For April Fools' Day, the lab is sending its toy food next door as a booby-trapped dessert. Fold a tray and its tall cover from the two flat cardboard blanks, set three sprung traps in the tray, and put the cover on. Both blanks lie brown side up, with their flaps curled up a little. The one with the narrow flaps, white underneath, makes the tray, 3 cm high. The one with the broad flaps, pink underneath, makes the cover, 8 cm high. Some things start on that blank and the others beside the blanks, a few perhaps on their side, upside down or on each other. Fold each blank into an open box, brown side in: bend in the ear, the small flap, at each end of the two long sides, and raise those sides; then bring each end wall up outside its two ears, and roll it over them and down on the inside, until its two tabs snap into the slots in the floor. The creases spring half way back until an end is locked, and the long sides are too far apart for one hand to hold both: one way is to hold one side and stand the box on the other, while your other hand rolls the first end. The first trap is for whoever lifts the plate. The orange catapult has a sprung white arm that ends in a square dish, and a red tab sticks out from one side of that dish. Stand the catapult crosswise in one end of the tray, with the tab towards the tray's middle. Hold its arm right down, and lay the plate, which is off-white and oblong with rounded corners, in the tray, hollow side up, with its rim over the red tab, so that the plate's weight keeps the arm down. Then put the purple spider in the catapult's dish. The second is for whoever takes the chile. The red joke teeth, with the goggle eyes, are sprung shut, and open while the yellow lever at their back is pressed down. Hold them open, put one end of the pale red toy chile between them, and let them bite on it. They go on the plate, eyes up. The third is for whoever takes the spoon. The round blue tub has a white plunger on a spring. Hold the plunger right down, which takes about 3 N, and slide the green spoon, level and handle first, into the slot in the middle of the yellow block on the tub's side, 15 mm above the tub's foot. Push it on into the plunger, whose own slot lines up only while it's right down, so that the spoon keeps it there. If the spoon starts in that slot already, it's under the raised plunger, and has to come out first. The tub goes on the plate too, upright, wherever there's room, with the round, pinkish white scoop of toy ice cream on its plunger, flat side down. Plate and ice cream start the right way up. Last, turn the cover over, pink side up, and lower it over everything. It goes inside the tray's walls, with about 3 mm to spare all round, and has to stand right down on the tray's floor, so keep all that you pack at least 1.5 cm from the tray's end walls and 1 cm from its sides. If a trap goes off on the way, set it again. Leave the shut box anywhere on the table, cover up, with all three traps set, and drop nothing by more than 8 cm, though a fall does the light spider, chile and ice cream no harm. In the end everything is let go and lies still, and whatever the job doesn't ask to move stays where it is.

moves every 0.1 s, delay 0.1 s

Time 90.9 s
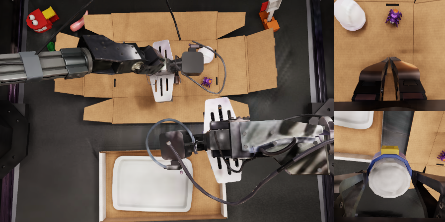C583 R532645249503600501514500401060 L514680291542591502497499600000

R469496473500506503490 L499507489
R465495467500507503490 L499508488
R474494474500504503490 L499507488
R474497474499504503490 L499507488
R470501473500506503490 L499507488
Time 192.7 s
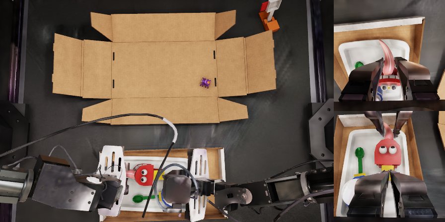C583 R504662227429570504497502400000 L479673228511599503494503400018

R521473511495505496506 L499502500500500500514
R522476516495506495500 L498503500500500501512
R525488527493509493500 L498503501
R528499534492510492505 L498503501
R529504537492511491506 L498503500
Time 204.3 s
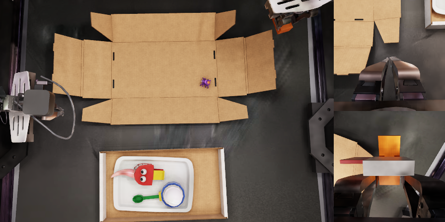C583 R577655319502600494404500472030 L441662267543590501499500600000

R480495462501502501490
R482496471
R482496471501500501490
R482496468501501501490
R480497462501501500490
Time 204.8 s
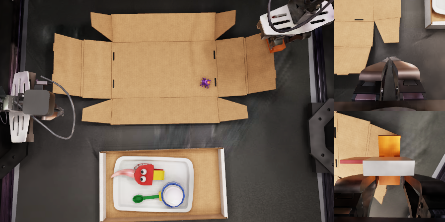C583 R572654306501600494403500477030 L441662267543590501499500600000

R484497471
R484498470500500501490
R483497468501502501490
R480497461501502501490
R484497470
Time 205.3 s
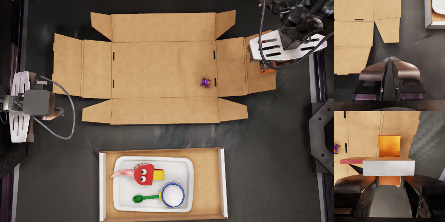C583 R566654292501600495402500481030 L441662267543590501499500600000

R484498470500500500490
R484498468500501500490
R481499460500501500490
R485498469
R485498470501500501490
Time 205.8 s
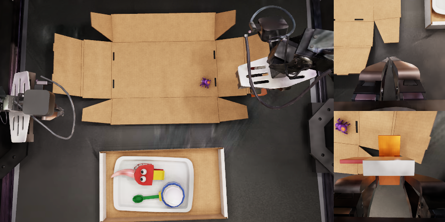C583 R559654278501600494401500485030 L441662267543590501499500600000

R484498467501501501490
R481498460501501501490
R486498470
R485498470500500500490
R482499468
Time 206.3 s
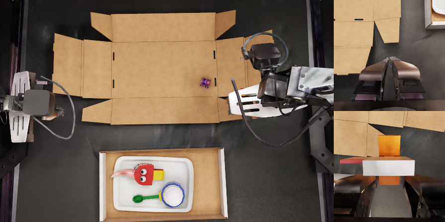C583 R555654265500600495401500489030 L441662267543590501499500600000

R479499460500501500490
R484499469
R482497469500500501490
R480498467500501501490
R478498459500501501490
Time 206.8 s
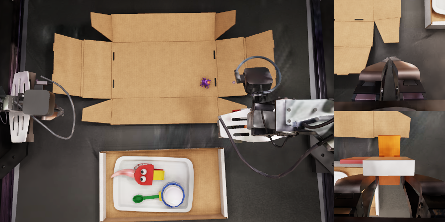C583 R549654252501600494400501494030 L441662267543590501499500600000

R483498469
R483497469501500501490
R481497466501502501490
R479498459501501501490
R484498468
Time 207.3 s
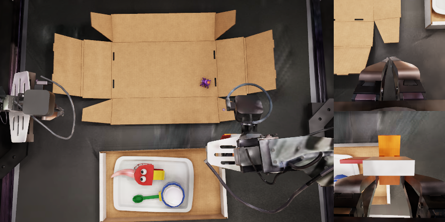C583 R543654238500600494400500499030 L441662267543590501499500600000

R485498469500500501490
R482498466500502500490
R480498459
R485497467500500501490
R486501467500500501490
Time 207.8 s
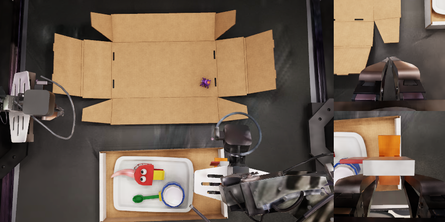C583 R537654224501600494400501503030 L441662267543590501499500600000

R484505466500502501490
R483507463500502501490
R486505468
R491509479500500501490
R494512487
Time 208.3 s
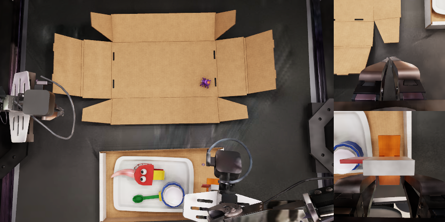C583 R532658213501600494400501507030 L441662267543590501499500600000

R496513492500500501490
R498511492
R500511493501500500490
R501510493
R502508494
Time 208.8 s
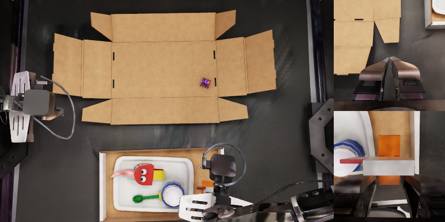C583 R530663211500600494400500509030 L441662267543590501499500600000

R502509495
R502509495500499500490
R502507495
R501503495
R502502495
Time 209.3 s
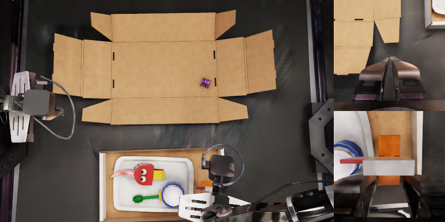C583 R530667211499600494401500510030 L441662267543590501499500600000

R502501495
R502500495
R502500495
R502499495
R501500496
R500499498
hold
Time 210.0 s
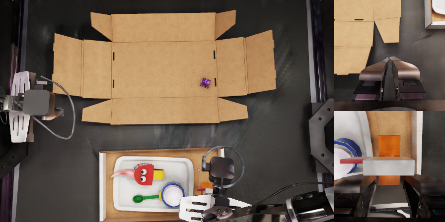C583 R531667210499600494400500509030 L441662267543590501499500600000

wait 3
R499508499
R499515500
R500515500
R502515501
R503515501
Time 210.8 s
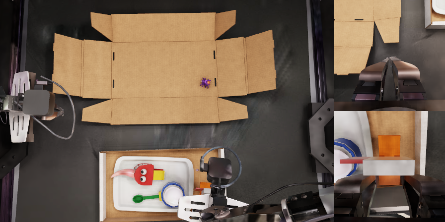C583 R530670209499600494400499509030 L441662267543590501499500600000

R503514501
R503513502
R503510501
R503510502
R504510501
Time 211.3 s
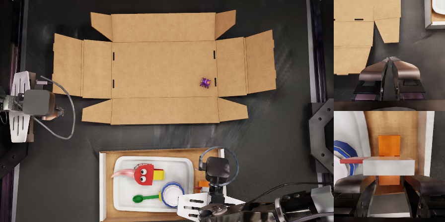C583 R530675209499600494400499509030 L441662267543590501499500600000

R504511502
R503509501
R503506501
R503503501
R503502501
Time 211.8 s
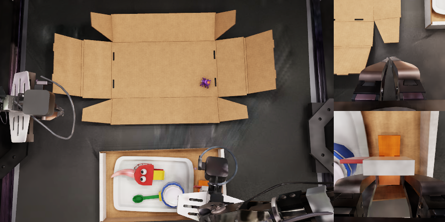C583 R530678209499600494400499509030 L441662267543590501499500600000

R503502501
R504502501
R503502501
R502501501
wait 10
R500500500500501500514
R499499500500501500514
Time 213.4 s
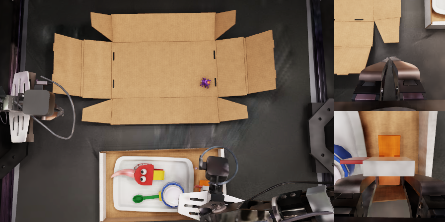C583 R531678209499600494400500509030 L441662267543590501499500600000

R500500500500500500512
hold
hold
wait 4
R499486501502500500500
R500474502504500500500
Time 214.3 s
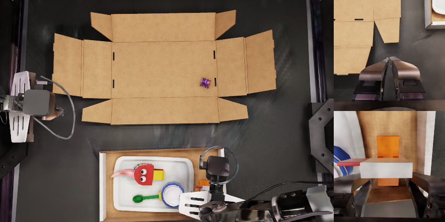C583 R531678210500600495400501509042 L441662267543590501499500600000

R498470503511500500488
R497474502516499500488
R497479502520498499483
R498484503522498498489
R499486504523498497484
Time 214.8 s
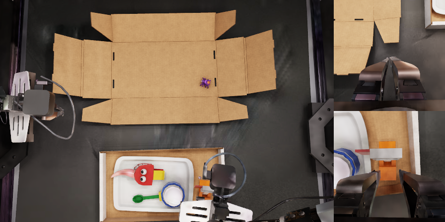C583 R532669212502599515401501510024 L441662267543590501499500600000

R500487505523499497489
R499487504523499498484
R499487505523499497489
R498491503515499498500
R498495500507499500500
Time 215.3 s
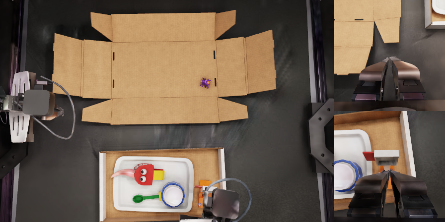C583 R532664214506589546400502509000 L441662267543590501499500600000

R497497500
R498499500
R497499499
R498499499
R498499498
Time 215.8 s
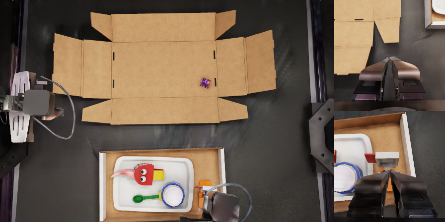C583 R532663215505587549400501509000 L441662267543590501499500600000

hold
hold
hold
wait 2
R501502506500498499500
R501505513500497499500
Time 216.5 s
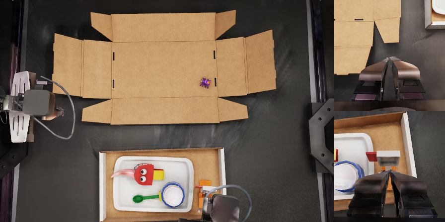C583 R531663214504587549400500509000 L441662267543590501499500600000

R502507517499497500500
R502505520498498500500
R502503522495499501500
R504504521493500501500
R505506519491501501500
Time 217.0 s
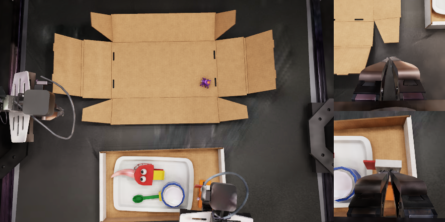C583 R532667219503588547400501504000 L441662267543591501499500600000

R507507517490501501500
R507509516490501501500
R507510516489501501500
R507512514489501501500
R505512512489501501500
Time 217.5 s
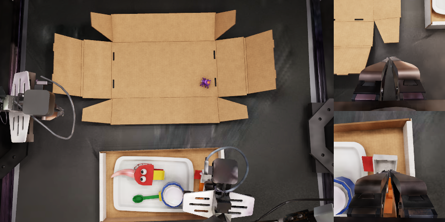C583 R534671225502594534400500504000 L441662267543591501499500600000

R505508509493501501500
R503507507494501501500
R503507505494501500500
R502507506494501500500
R502506505495501500500
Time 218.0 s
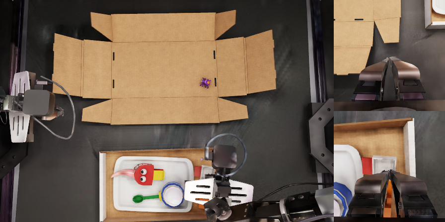C583 R534676227501597524400500504000 L441662267543591501499500600000

R502506505496501500500
R501506504495501500500
R501508504495501500500
R502507505496501500500
R503505504
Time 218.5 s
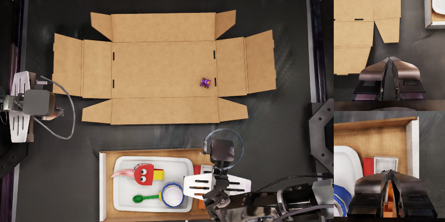C583 R534678227501598518400500504000 L441662267543591501499500600000

R503503505
R503502504
R503502504
R503501504
R502501503
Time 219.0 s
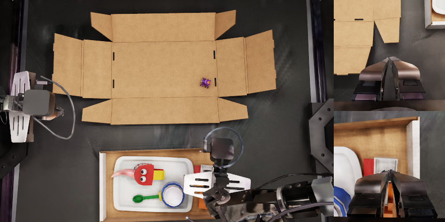C583 R534679227501599517400500504000 L441662267543591501499500600000

R501500503
R501499502
R501500502
hold
hold
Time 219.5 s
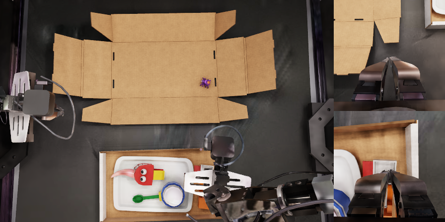C583 R535679228501599517400500505000 L441662267543591501499500600000

hold
R495500500
R491501500
R488501500
R487502499
R488502498
R488501497
R490501498
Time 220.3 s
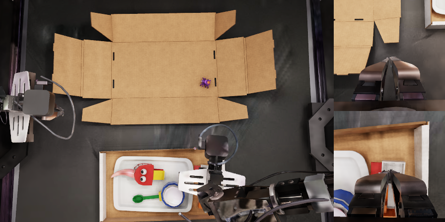C583 R531679228501599517400500505000 L441662267543591501499500600000

R490501498
R490501498
R490501498
R493501498
R495501498
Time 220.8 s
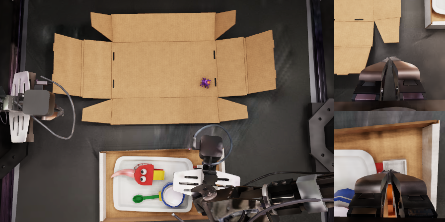C583 R528679228501599517400500505000 L441662267543591501499500600000

R496501498
R497501498
R496501498
R498501498
R498501498
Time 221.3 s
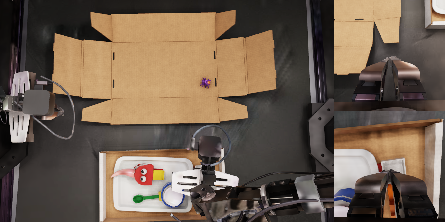C583 R527679228501599517400500505000 L441662267543591501499500600000

R499501499
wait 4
R501493500
R501485499
R500476499
R498468499
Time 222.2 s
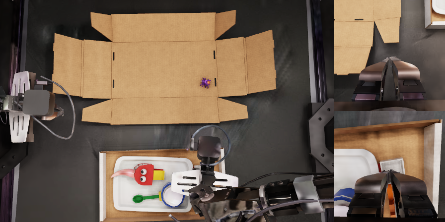C583 R528678228503598517400502505000 L441662267543591501499500600000

R497459501499496501514
R498454502499491501507
R500463516498485501506
R501474529497482501500
R504486541497482500508
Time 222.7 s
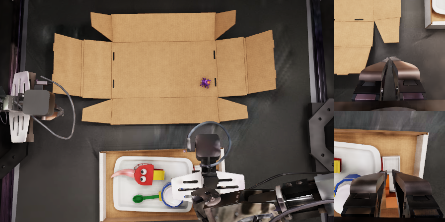C583 R527665230501599516401503489007 L441662267543591501499500600000

R506492544497482499507
R506494530498488500500
R505494530498488500506
R506495533498484500506
R505495528498488500500
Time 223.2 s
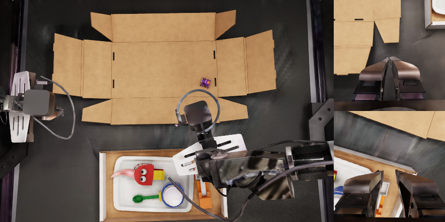C583 R528663245500599512407505464018 L441662267543591501499500600000

R506496531498488500506
R506496533497484500506
R506496527498488500500
R505495531498489500507
R506495533498485500506
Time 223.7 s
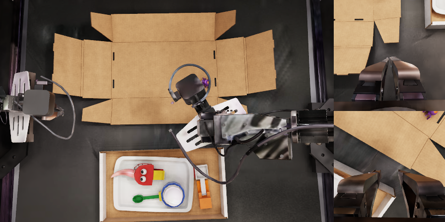C583 R529663259500600509417505444026 L441662267543591501499500600000

R505495527498488500500
R505495531498488500506
R505495533498484500506
R503495526498488501500
R503496531498488501507
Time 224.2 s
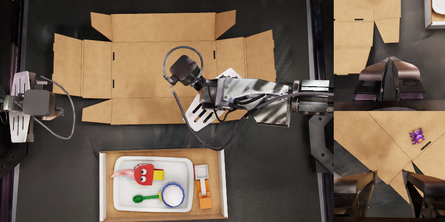C583 R531663273500600506433505426036 L441662267543591501499500600000

R502497532498485500506
R501497526499489500500
R502501525498490500506
R501503521498487500506
R501505520498487500500
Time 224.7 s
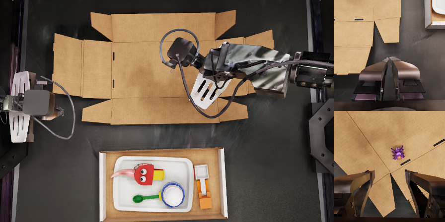C583 R532664284501600503451503413045 L441662267543591501499500600000

R499502514499493501500
R498504507499495501506
R497507503499495501506
R497509501499494501500
R498508502499495501500
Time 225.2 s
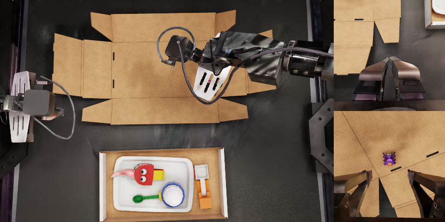C583 R533667289501600502463502407052 L441662267543591501499500600000

R499508501499496501500
R500507501499496501500
R501508501499496501500
R502508500499497500500
R503505500
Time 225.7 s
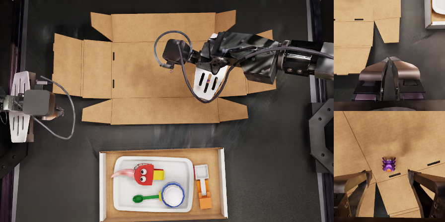C583 R532670290500600501470501405053 L441662267543591501499500600000

R502502499
R502502499
R503501499
R502500499
R503501500
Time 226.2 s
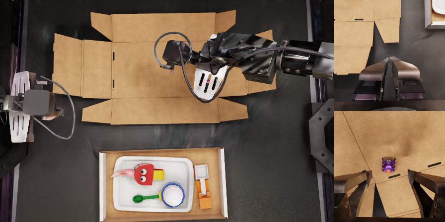C583 R532671290500600501471501404053 L441662267543591501499500600000

R501499500
hold
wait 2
R499505500
R499509500
R500513499
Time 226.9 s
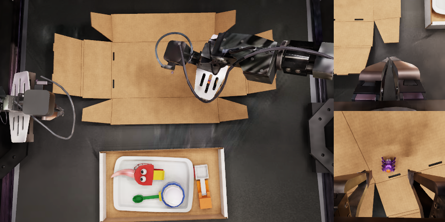C583 R532672290500600500471500404053 L441662267543591501499500600000

R501514499
R501511500
R501511499
R500511499
R501512500
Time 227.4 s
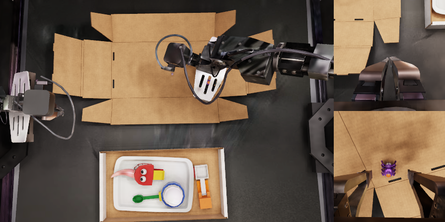C583 R532675290499600501471500404053 L441662267543591501499500600000

R501512499
R501509500
R502507500
R501505499
R501504500
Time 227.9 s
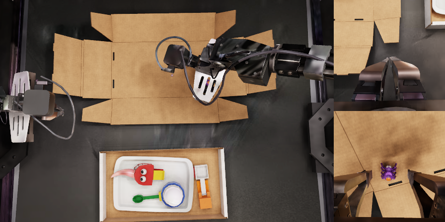C583 R532678290499600501471500404053 L441662267543591501499500600000

R501504500
R501504499
R500502500
hold
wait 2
R500500500500500500460
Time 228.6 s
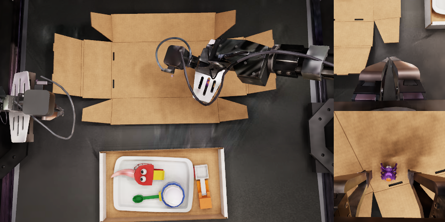C583 R532679290500600500471500404053 L441662267543591501499500600000

R500500500500500500460
R500500500500500500461
R500500501500500500480
R500500501500500500480
R499500500500500500480
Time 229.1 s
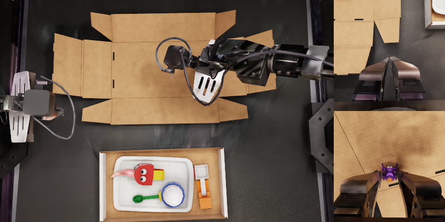C583 R532679290500600500471500404021 L441662267543591501499500600000

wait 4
R500481500500499500490
R500462500500498500490
R496452486500494501490
R493451472501491503490
R491467459501490503490
R490481453501490503490
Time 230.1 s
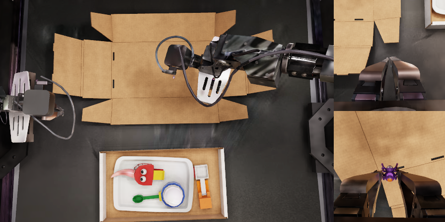C583 R533667285502600500476500403021 L441662267543591501499500600000

R493492453500492502490
R496496455500493501490
R496497455500493501490
R495498454500493502490
R496498454500493502490
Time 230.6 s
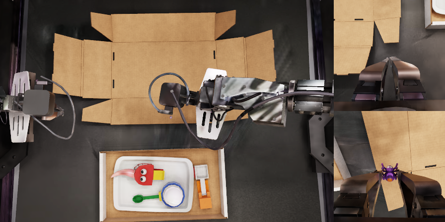C583 R531665266502600500487500401021 L441662267543591501499500600000

R496498454500494502490
R496498454500494501490
R497499454500493501490
R497500455500493501490
R496500460500494501490
